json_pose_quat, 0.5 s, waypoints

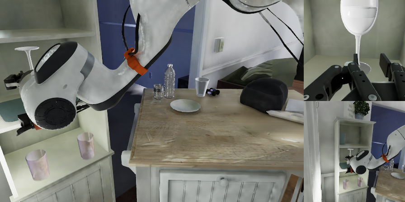R 774 276 321, 98 -22 -1, 22 98 0, 40. Camera 87 479 496, 61 -68 -40, -74 -67 0
{"arm": {"position": [0.774, 0.276, 0.321], "rotation": [0.700, 0.077, 0.705, -0.079], "gripper": 0.040}}

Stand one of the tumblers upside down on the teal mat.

{"arm": {"position": [0.685, 0.286, 0.330], "rotation": [0.701, 0.081, 0.703, -0.087], "gripper": 0.044}}
